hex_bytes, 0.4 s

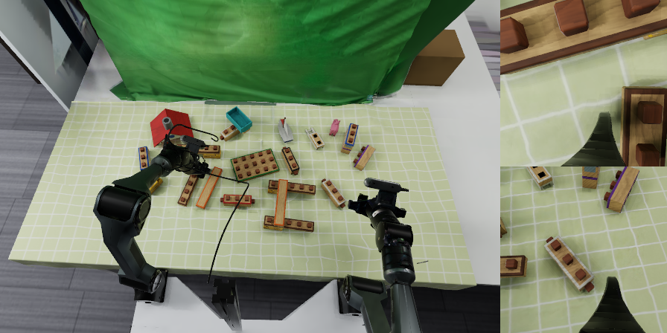R 344 809 308, 14 74 66, 98 -2 -18, 44. L -196 950 472, 8 96 25, 95 0 -32, 57. Camera 977, 0 89 46, 100 0 0

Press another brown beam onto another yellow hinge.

8008008008008008008B27FD7FE82180080C7F87F5
